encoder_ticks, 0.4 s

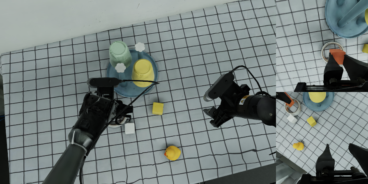R joints 7 82 -43 20 34 -40, 299 -223 112, 33 20 -92, 51 -86 -1, 58. L joints -31 117 -82 5 47 -20, 381 76 59, 19 -7 -98, -27 -96 2, 27. Camera 202 20 778, 28 -5 -96, -27 -96 -3
2123,2986,1561,2270,2432,1594,58,1701,3380,1112,2100,2580,1822,27

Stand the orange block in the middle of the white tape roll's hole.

2123,2986,1561,2270,2432,1594,57,1701,3408,1145,2107,2527,1810,21
